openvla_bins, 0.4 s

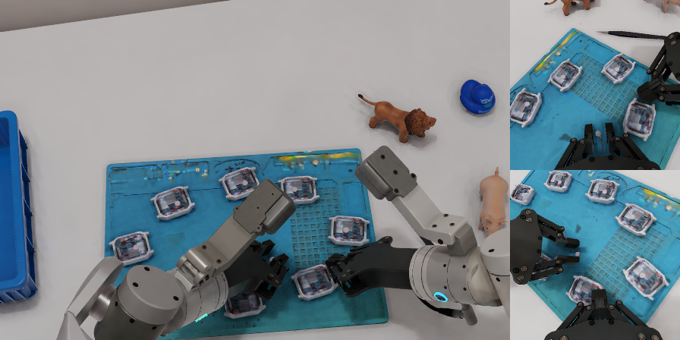R 94 111 933, -61 5 79, 67 -49 56, 0. L 22 102 949, 53 -13 84, 69 64 -34, 17. Camera 911, 0 -47 -88

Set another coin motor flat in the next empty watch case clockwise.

127 131 137 128 128 128 0 126 131 134 128 127 126 61
